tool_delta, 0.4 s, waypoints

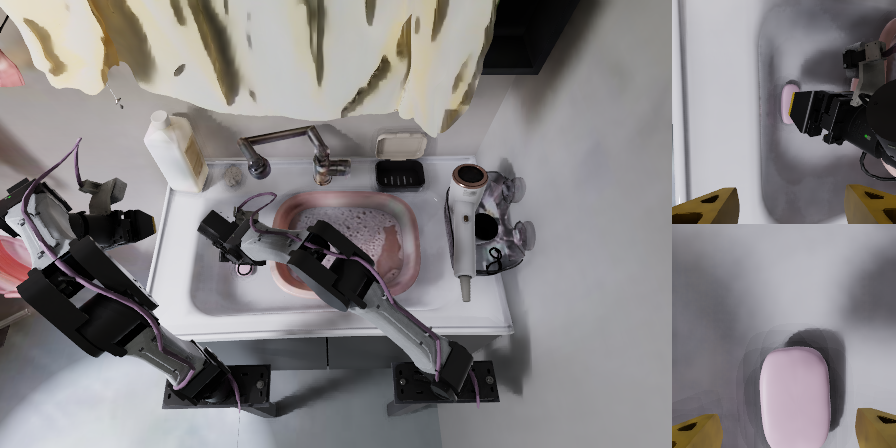R -226 972 432, -19 92 35, 98 19 3, 58. L -386 755 382, 43 81 40, 88 -48 3, 46. Camera 907, 1 88 47, 100 -1 0

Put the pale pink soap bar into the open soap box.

R488506524497499499499 L500500500500500500499
